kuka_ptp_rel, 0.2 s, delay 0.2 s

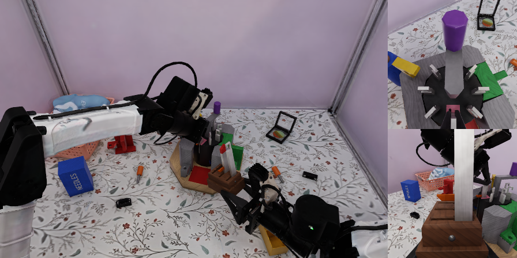R joints 72 80 21 55 26 2, 191 -70 189, 71 70 -4, 70 -71 1, 52. L joints -46 116 99 -27 -8 -8, 400 3 188, 59 -45 -66, -60 -80 1, 6. Camera -171 12 679, 76 2 -65, 2 -100 0

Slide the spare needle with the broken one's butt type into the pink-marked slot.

R: GRIP(11.8)
L: PTP_REL {A1 0.01, A2 0.37, A3 -0.55, A4 0.92, A5 -0.01, A6 0.00}
L: GRIP(2.7)
